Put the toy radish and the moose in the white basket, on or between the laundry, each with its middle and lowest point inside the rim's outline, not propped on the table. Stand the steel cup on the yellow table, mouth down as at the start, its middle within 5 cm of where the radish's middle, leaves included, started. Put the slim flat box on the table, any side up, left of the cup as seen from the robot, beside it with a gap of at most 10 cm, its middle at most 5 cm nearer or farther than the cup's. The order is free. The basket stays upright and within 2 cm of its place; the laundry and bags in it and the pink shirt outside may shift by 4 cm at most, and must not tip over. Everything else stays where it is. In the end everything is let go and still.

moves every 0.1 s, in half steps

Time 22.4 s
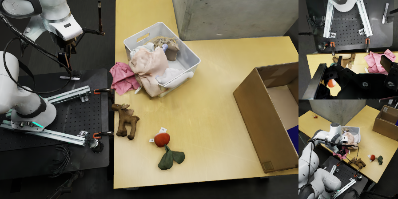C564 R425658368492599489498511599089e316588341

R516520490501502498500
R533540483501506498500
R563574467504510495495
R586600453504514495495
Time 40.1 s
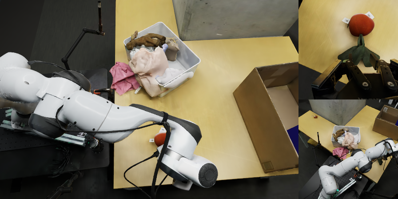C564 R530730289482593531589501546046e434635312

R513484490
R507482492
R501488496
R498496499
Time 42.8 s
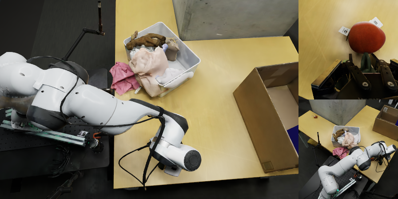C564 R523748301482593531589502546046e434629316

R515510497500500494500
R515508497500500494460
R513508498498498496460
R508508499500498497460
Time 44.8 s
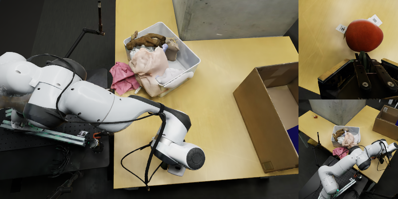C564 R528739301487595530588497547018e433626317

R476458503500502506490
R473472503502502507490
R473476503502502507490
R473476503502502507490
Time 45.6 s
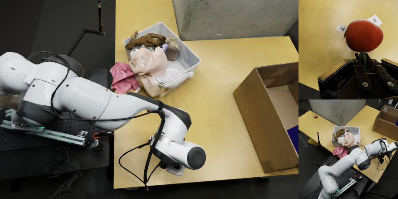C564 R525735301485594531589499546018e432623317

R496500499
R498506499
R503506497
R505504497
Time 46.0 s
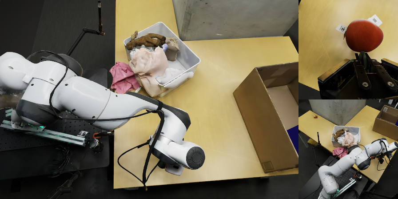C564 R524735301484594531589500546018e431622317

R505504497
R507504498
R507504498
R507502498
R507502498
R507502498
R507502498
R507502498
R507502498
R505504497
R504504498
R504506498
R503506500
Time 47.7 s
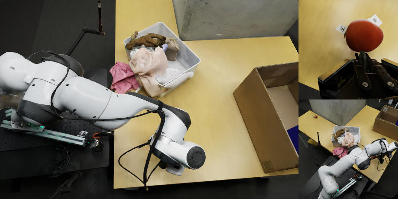C564 R525735301485594531589500546018e432622317

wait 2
R506480521497500497490
R514462541495498496490
R526428578492498491490
R530396606489498488490
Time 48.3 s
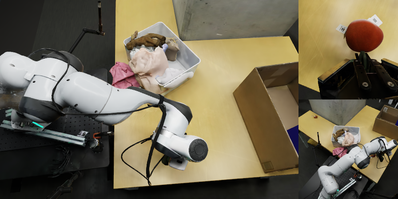C564 R530731307488595528588498547018e432620321

R531374627486498485490
R521364637485498487490
R512368640483498486490
R507374636483498486490
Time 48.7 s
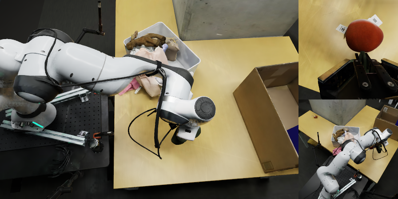C564 R539712328496598521587493549018e429610332

R502384636483498486490
R500388635485498487490
R499394639485498487490
R498398641485498487490
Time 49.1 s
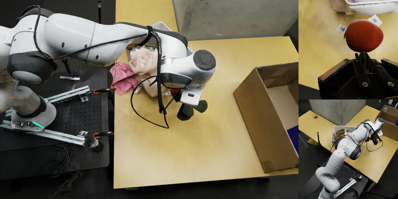C564 R544695350503599513586490551018e424603342

R496406645485498484490
R497410648485498484490
R493418652485498484490
R491424654483498486490
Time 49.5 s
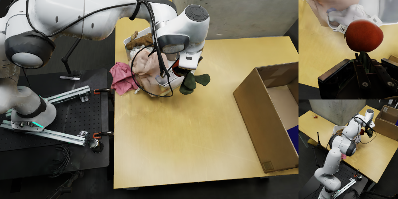C564 R545681375511599506584487553018e420599352

R488432658483498486490
R483440660483498486490
R476454662483498486490
R471464662483498486490
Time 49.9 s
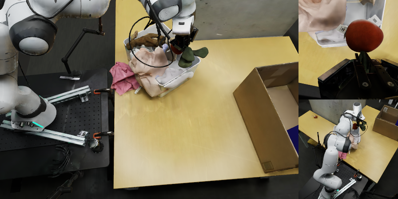C564 R543673402521598498581484556018e417598362

R465480660482498487490
R461492659482500487490
R456510655481500489490
R452520654481500489490
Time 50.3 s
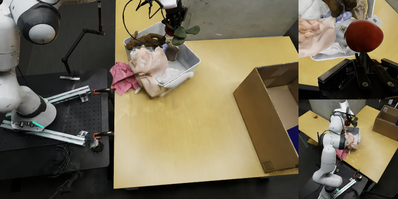C564 R536671430529595491579482559018e415600373

R450532650481500489490
R447538647481500489490
R450562631479500487490
R456580618479500487490
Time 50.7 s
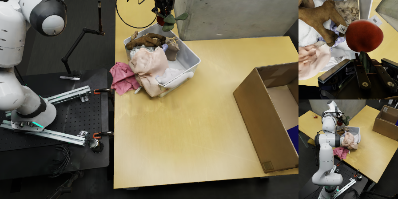C564 R526678454535592484576481562018e413607385

R471602583484502491490
R484614555490502494490
R499620523494504498490
R509620508
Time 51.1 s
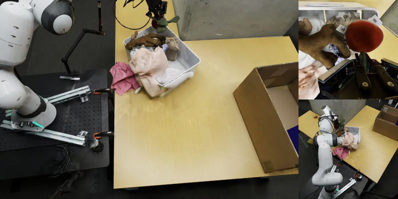C564 R521696465538590479576483562018e413616394

R514606499
R513594498
R510570498
R507552498
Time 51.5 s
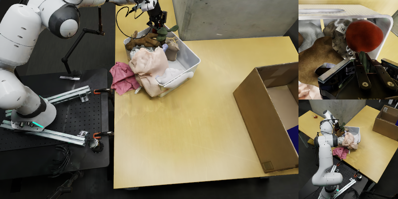C564 R522710465538590479577482562018e415622396

R504528495
R502514494
R502508494
R502508494
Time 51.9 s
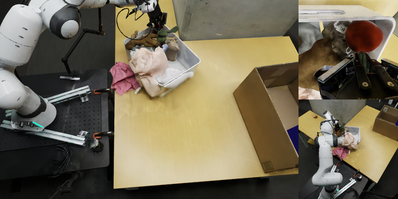C564 R523712465538590479577482562018e416623396

R502508494500500500527
R502508494500500500527
R502508494500500500527
R501504496500498500518
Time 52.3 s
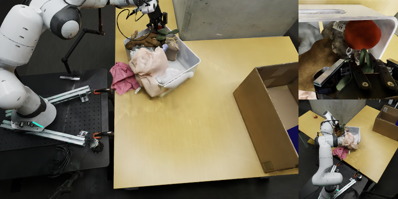C564 R523713465538590479577482562040e416624396

R500500497500498500509
R498496499
R497496497
R496496499
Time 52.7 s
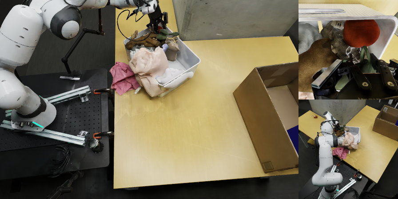C564 R523713465539590479576482562045e416624396

R496496499
R494496498
R494496498
R494496498
R494496498
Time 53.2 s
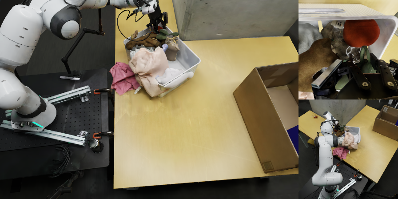C564 R523713465539590479576482562045e416624396

R496496499
R497498500
hold
hold
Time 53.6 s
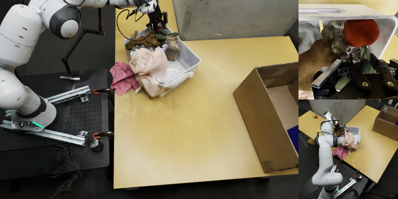C564 R523713465539590479576482562045e416623396

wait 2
R490476505
R480450511
R457416510497498503500
R437390506496498505500
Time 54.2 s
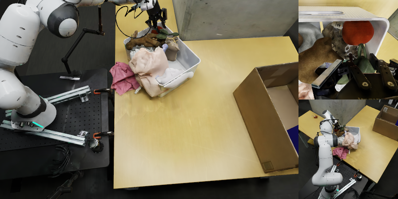C564 R521706467539590481575481563045e414619395

R403394475494490516500
R378406445491482526500
R354430409490476536500
R340446386492472543500
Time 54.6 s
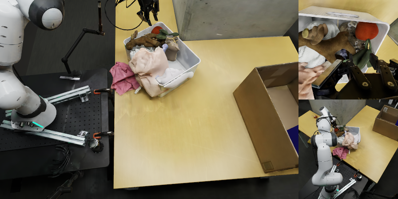C564 R507692463532593481570490571045e407604388

R331468368495470546500
R328484360496468547500
R331520362498466546500
R336550372502466544500
